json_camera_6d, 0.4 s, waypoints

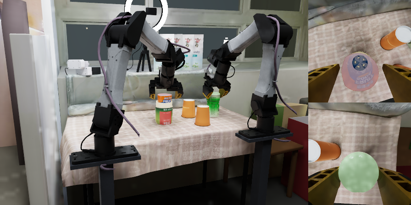R 298 -33 1269, -14 81 57, 94 -8 34, 66. L 50 -28 1160, -5 69 72, 100 -1 8, 93. Camera 353, 0 -98 -22
{"right": {"position": [0.298, -0.033, 1.269], "rotation": [-0.324, -0.582, 0.746, 0.936, -0.082, 0.343], "gripper": 0.066}, "left": {"position": [0.050, -0.028, 1.160], "rotation": [-0.065, -0.724, 0.687, 0.996, -0.009, 0.085], "gripper": 0.093}}

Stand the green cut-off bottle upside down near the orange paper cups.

{"right": {"position": [0.299, -0.030, 1.268], "rotation": [-0.315, -0.579, 0.752, 0.939, -0.074, 0.337], "gripper": 0.094}, "left": {"position": [0.048, -0.021, 1.159], "rotation": [-0.066, -0.723, 0.688, 0.996, -0.009, 0.087], "gripper": 0.091}}
